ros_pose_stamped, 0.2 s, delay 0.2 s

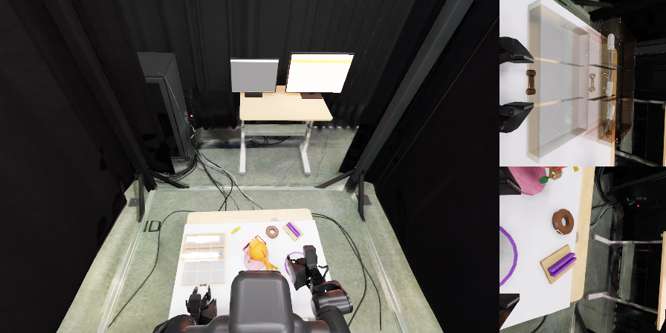R 364 -237 151, 82 8 -57, 12 -99 3, 105. L 246 236 25, 88 3 -47, 3 -100 -1, 50. Camera -42 38 1211, 68 -4 -73, -3 -100 2
right_pose: {position: {x: 0.3640, y: -0.2366, z: 0.1514}, orientation: {x: -0.884, y: -0.057, z: -0.464, w: 0.016}}
right_gripper: {position: 0.1046}
left_pose: {position: {x: 0.2462, y: 0.2357, z: 0.0246}, orientation: {x: -0.857, y: -0.010, z: -0.515, w: 0.009}}
left_gripper: {position: 0.0497}

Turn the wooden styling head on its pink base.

left_pose: {position: {x: 0.2409, y: 0.2360, z: 0.0461}, orientation: {x: -0.857, y: -0.010, z: -0.515, w: 0.009}}
left_gripper: {position: 0.0502}
